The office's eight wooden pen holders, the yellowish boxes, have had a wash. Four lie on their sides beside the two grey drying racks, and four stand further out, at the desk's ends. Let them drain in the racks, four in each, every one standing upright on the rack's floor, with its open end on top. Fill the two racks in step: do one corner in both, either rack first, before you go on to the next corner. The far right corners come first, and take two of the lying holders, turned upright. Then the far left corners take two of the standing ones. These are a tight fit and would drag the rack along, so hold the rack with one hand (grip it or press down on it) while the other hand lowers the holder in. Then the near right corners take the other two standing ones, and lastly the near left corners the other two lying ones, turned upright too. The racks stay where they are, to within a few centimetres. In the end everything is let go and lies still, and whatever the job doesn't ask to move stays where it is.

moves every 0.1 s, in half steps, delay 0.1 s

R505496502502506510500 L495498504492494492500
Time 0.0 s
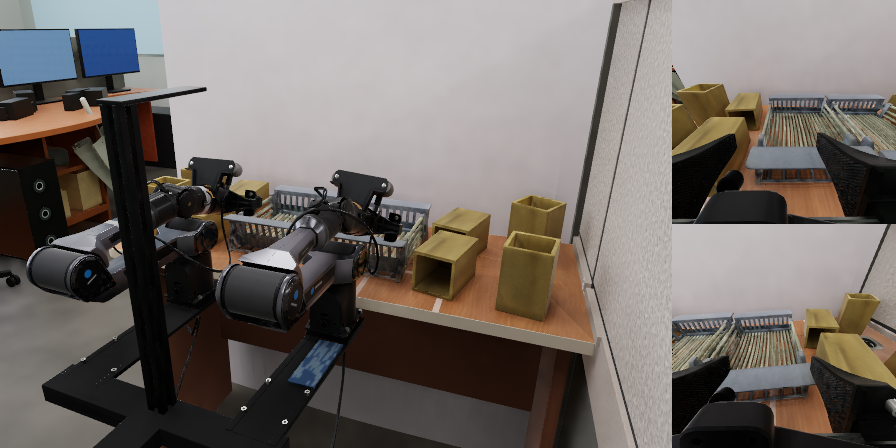C521 R521596501539537584589506456100 L443594531536527589593498463100

R512494502503514518500 L493494509487488484500
R519488505505522528500 L489490515479480474500
R525480507507528534500 L489480520476476469500
R528474510511530537500 L490474523476474462500
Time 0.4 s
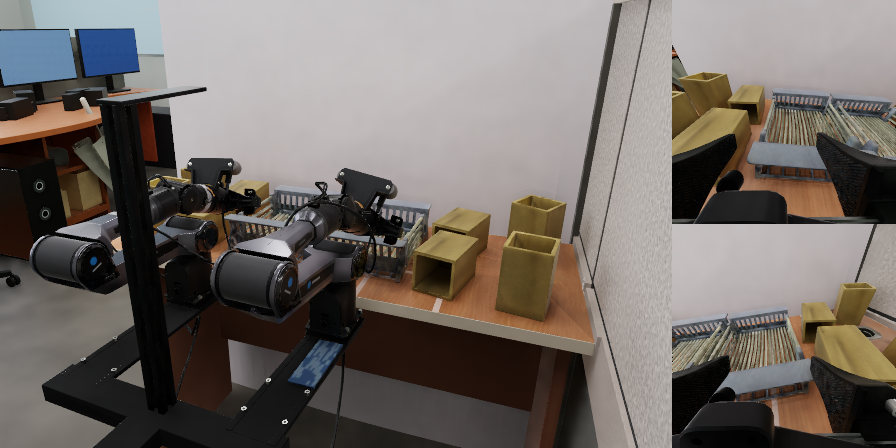C521 R522596501541542581585514449100 L441595531532534589595489470100

R529474512512530539500 L491474525478472462500
R529476514512530539500 L490474528478472462500
R530476516513530536500 L491474530478472462500
R532478515513532536500 L491476532478472462500
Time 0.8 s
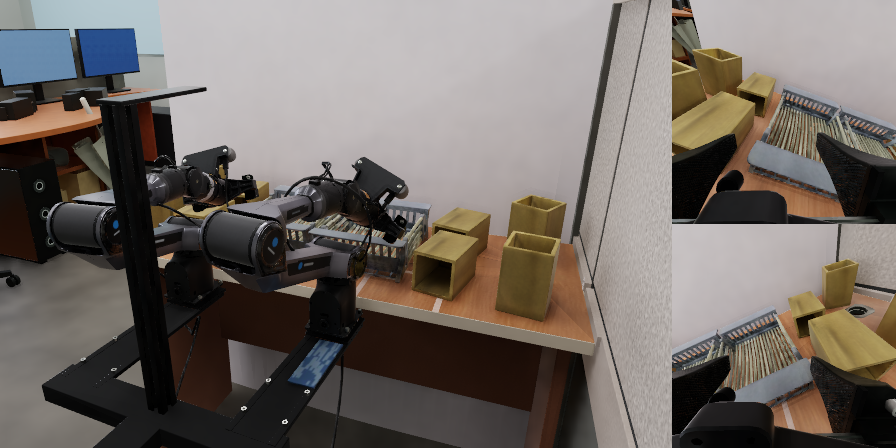C521 R526594502545549575567536436100 L439594535524543587594467490100

R532480515513532536500 L491478532478470462500
R535482516511532537500 L491482532478470462500
R535482518511532537500 L492484534475470461500
R535484518511532537500 L492486534476470462500
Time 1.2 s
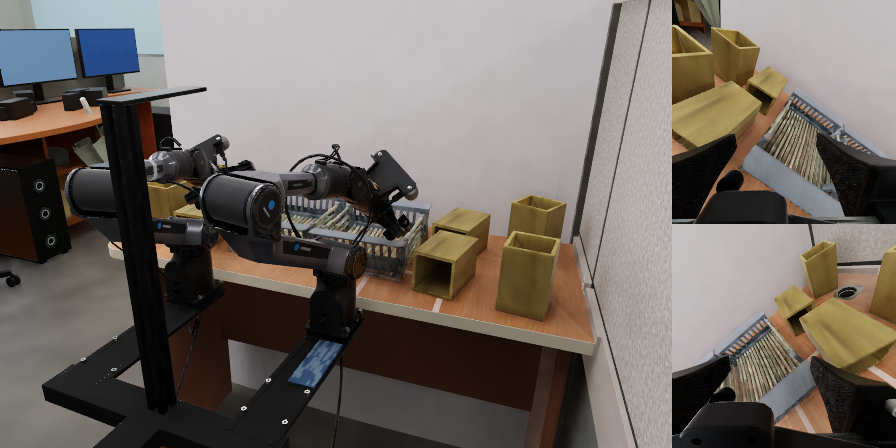C521 R531592505546555569546551428100 L438592539519551584585449511100

R535486518511532537500 L492488534476470462500
R535490516511532537500 L494490533478472462500
R535492516511532537500 L495492535478472462500
R535494516512532539500 L495492535478472462500
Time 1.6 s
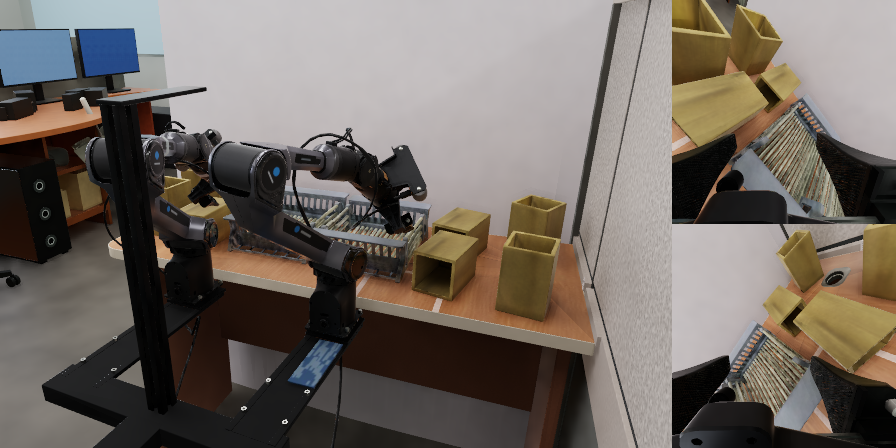C521 R535591507546560565525561425100 L438591542517558580572438530100

R535496516512532539500 L495492535478472463500
R535498516511532537500 L493494535478470462500
R535500516511532537500 L493496535478470462500
R534500514511532537500 L492496534480470461500
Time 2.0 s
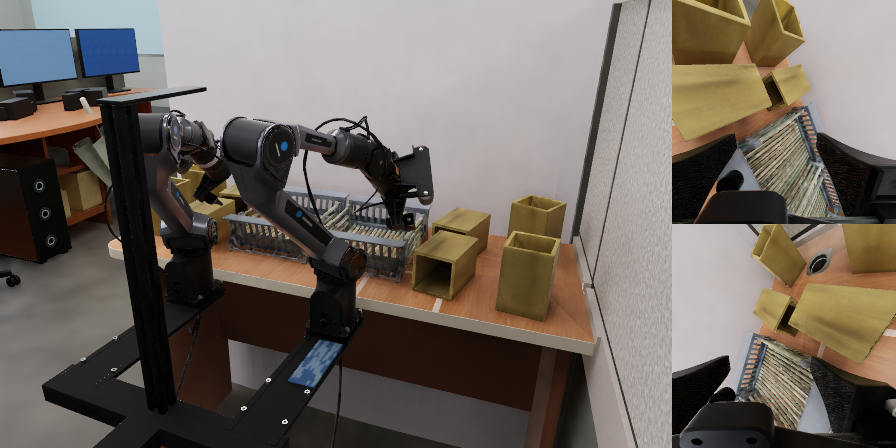C521 R539590510544566561498568427100 L437591547516565574553431549100

R534502514511532537500 L494496533480470463500
R533502512511532537500 L493496531480470461500
R532504510511534537500 L491498530481470460500
R531504507511534537500 L488498524482470462500
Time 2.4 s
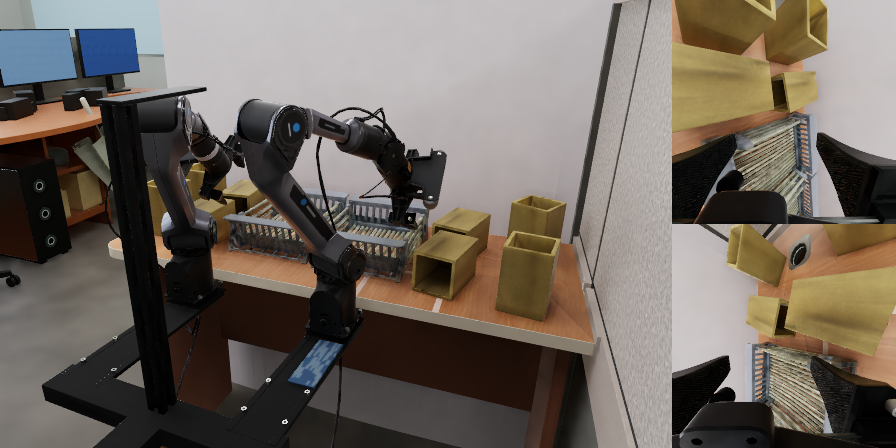C521 R544591512540572557472569433100 L436592552518571569530430565100

R529506503513534536500 L488498522482470462500
R528508499513534536500 L486498519484468461500
R526506496514534535500 L485498515484468461500
R525504492514534535500 L482498509486468460500
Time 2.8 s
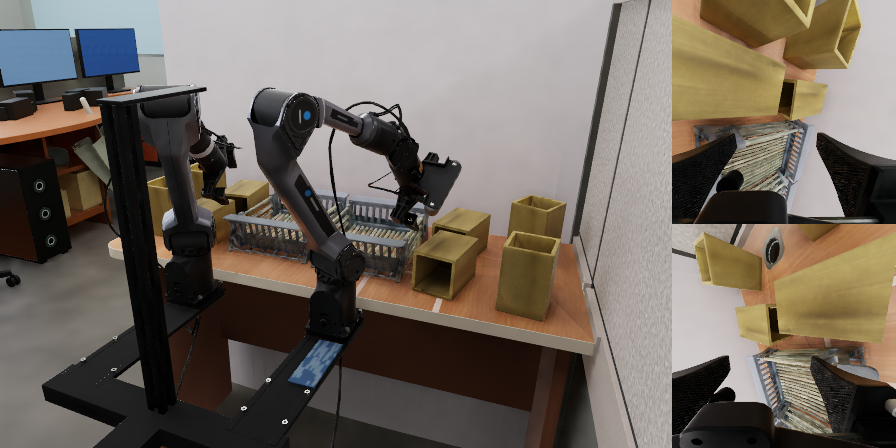C521 R548593513535576554446564445100 L434593554520574564504434575100

R523504486514534535500 L481498506486468460500
R521504483514534533500 L478496500488468460500
R519504479516534533500 L478496498490468459500
R518504475516534533500 L478496494490468459500
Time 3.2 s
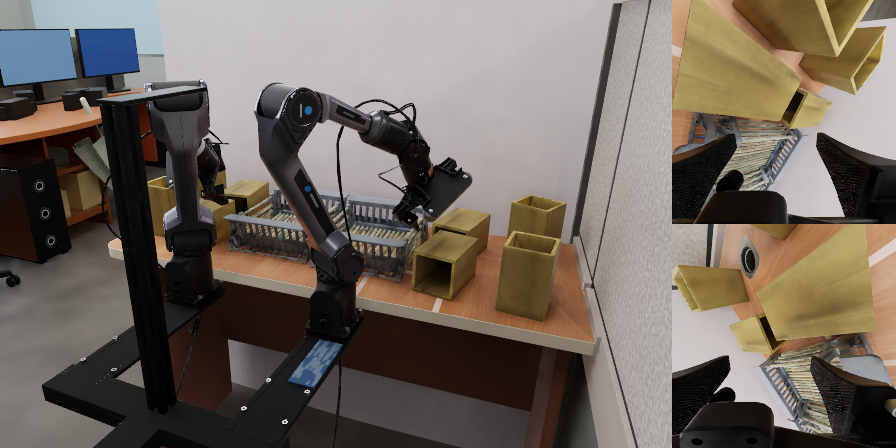C521 R551593511532578554426556462100 L431593554524575562476443579100

R515504474518534534500 L478498489492468460500
R512504471518534534500 L479500485492468460500
R511504469518534534500 L479506481492468460500
R508506466517534532500 L480508478491466458500
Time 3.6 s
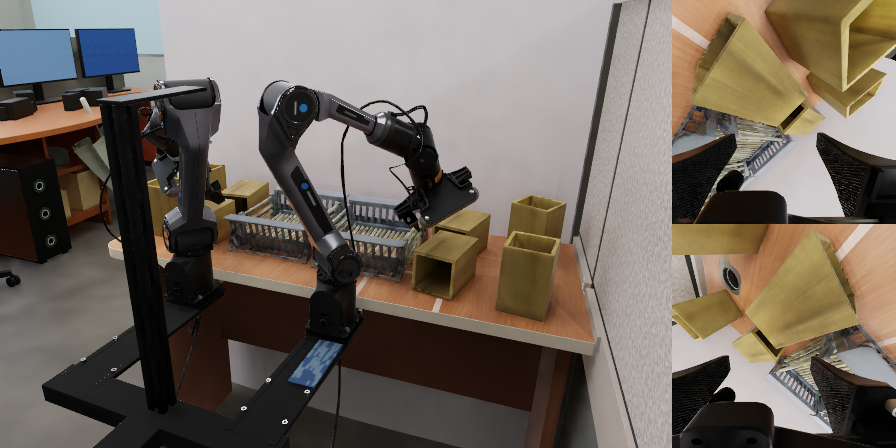C521 R554594506528578555412544483100 L426593553526573564451453574100

R504508464519534531500 L481510475491466458500
R502510462519536531500 L480510473492466460500
R495514461520536533500 L480510472494466459500
R488516461519536531500 L478512472494464459500
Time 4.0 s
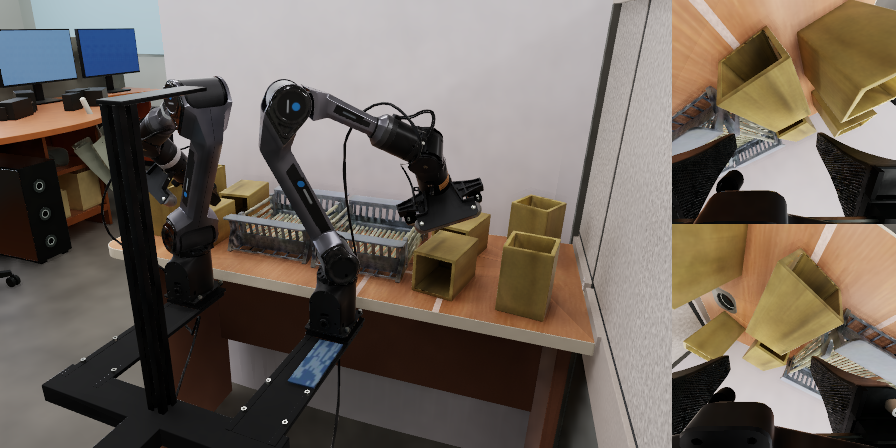C521 R556594500528577557405531505100 L422594549527570566429468563100

R482516462520538528500 L478514472494464459500
R478516462520538527500 L478516472495466461500
R477516464519538525500 L480514473496468465500
R481512475514526518500 L489508483498478475500
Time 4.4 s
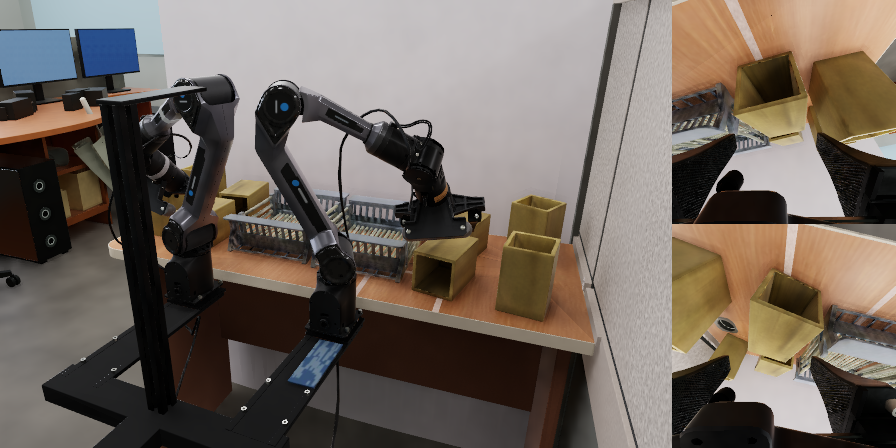C521 R555596493530576558405515529100 L417596544526568569414485548100

R483512481512522514500 L494506490500484478500
R485510485512520513500 L495504493499486483500
R485510485512520513500 L495504493499488483500
R485510489509516511500 L496502495500490485500
